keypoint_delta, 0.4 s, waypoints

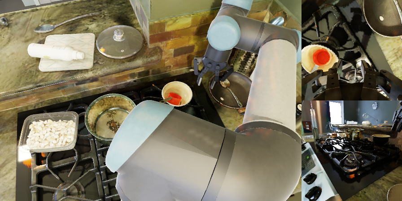R 197 645 507, -13 97 -21, 96 7 -28, 38. Camera 827, 0 83 55, 100 0 0

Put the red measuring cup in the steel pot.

R395485483474491507457485457
